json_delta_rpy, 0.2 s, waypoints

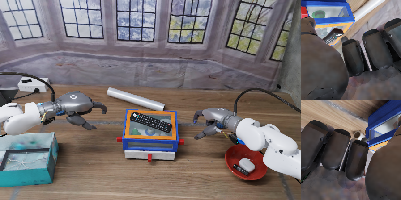R 592 -176 162, 11 30 -95, -99 6 -9, 59, tips -56 -127 238, -53 -201 238, -17 -140 136, 2 -141 135, 18 -144 125. L 601 210 203, 22 -33 -92, 82 -45 36, 56, tips -67 132 230, -65 198 229, -28 144 137, -6 148 132, 11 151 128. Camera -40 31 918, 72 -2 -69, 0 -100 3

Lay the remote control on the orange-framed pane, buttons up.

{"right": {"grip": 0.62, "thumb": {"thumb_x": -0.1, "thumb_y": 0.0, "thumb_z": 0.0}, "index": {"index_x": -0.1, "index_y": -0.2, "index_z": 0.0}}, "left": {"position": {"x": -2.5, "y": 9.0, "z": -0.9}, "rotation": {"roll": -0.3, "pitch": -0.4, "yaw": 0.0}, "grip": 0.60, "thumb": {"thumb_x": 0.1, "thumb_y": 0.3, "thumb_z": 0.0}, "index": {"index_x": 0.1, "index_y": -0.3, "index_z": 0.0}, "middle": {"middle_x": 0.0, "middle_y": -0.1, "middle_z": 0.2}, "little": {"little_x": 0.0, "little_y": 0.1, "little_z": -0.1}}}
